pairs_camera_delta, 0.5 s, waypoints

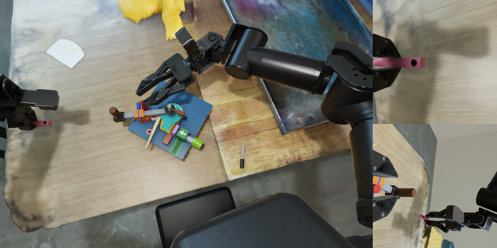R -126 -79 600, -83 55 10, -51 -81 27, 30. L -508 -4 667, -27 32 91, 7 95 -32, 16. Camera 709, 0 -32 -95

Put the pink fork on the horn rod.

R: position x=+0 y=+0 z=+0 grip=+1 | L: position x=-2 y=-23 z=-63 rotation rx=+0.7 ry=-0.3 rz=-0.1 grip=-16
